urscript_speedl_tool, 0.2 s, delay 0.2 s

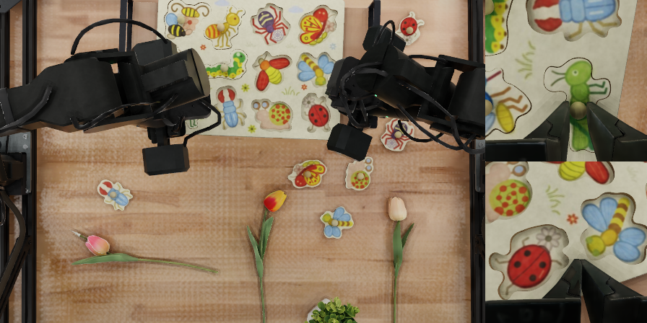R 133 706 117, -52 83 19, 34 -1 94, 0. L -109 704 86, 25 97 2, 11 -1 -99, 13. Camera 871, -1 100 1, 100 1 0

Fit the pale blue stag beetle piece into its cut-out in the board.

speedl(in_tool([0.000, 0.000, 0.000, 0.00, 0.00, 0.00]), a=5) # right
rq_move(255) # right
speedl(in_tool([-0.029, 0.035, -0.060, 0.07, 0.04, -0.20]), a=5) # left
rq_move(172) # left
